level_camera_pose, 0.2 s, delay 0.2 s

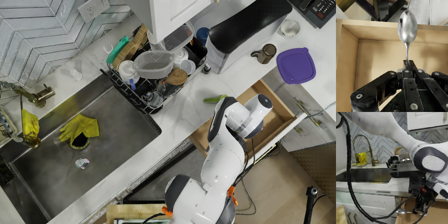R 251 1441 189, -31 90 -30, -66 2 75, 5. Camera 1642, 0 98 21, 100 0 0
R563860297469590470434502575005

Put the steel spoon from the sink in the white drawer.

R578871304470591472433501574000
